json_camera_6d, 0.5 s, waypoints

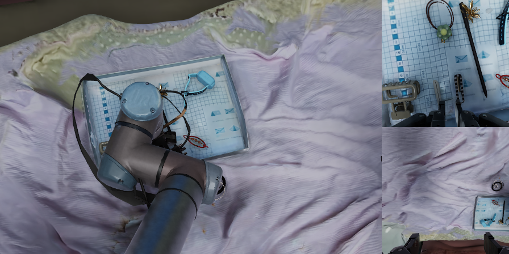R 366 38 997, -12 -11 99, -98 18 -10, 88. L -100 53 1394, -3 33 94, 100 -5 6, 17. Camera 1396, 0 -37 -93
{"right": {"position": [0.366, 0.038, 0.997], "rotation": [0.170, 0.977, 0.132, -0.978, 0.184, -0.097], "gripper": 0.088}, "left": {"position": [-0.100, 0.053, 1.394], "rotation": [-0.068, -0.942, 0.329, 0.997, -0.053, 0.055], "gripper": 0.017}}

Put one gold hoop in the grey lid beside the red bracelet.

{"right": {"position": [0.366, 0.038, 0.997], "rotation": [0.170, 0.977, 0.132, -0.978, 0.184, -0.097], "gripper": 0.088}, "left": {"position": [0.037, 0.121, 1.364], "rotation": [0.210, -0.913, 0.351, 0.978, 0.199, -0.068], "gripper": 0.017}}
